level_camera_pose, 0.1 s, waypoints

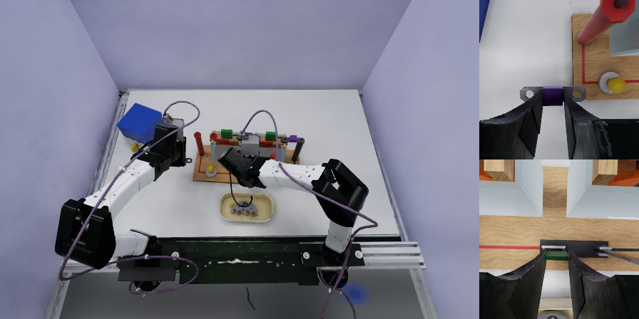R 37 866 471, 7 66 75, 100 -4 -6, 25. L -213 822 492, 7 72 69, 100 -1 -9, 24. Camera 942, 0 86 50, 100 0 0
R509717368507566575600496494025 L447706373507572569600499491024

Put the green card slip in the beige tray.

R508710369505565576600499494014 L455688381505571570600500493013
